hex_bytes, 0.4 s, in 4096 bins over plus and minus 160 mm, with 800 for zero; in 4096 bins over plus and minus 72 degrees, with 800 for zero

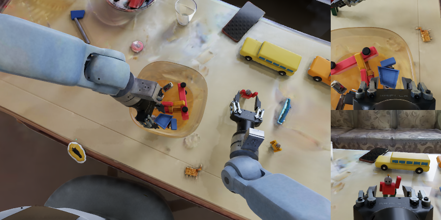R 287 809 275, 26 42 87, 96 0 -28, 58. L 2 806 190, 40 91 -15, -33 -1 -94, 52. Camera 869, 2 96 27, 100 -2 0

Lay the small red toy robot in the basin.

8018028087FE7FA804FFF8B07FA6338007FD8017E4
